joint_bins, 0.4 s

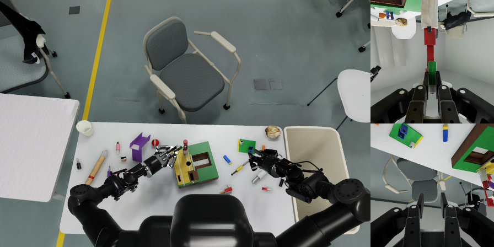R joints 107 -58 -60 108 -76 -13 -3, 392 -252 261, 58 38 -72, -55 83 -1, 30. L joints -41 32 -7 -77 122 31 -2, 418 92 197, 65 -75 -14, 75 66 1, 13. Camera 28 29 1372, 41 3 -91, 6 -100 0

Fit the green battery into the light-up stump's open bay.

128 128 128 128 128 128 128 88 135 116 117 144 130 131 116 0
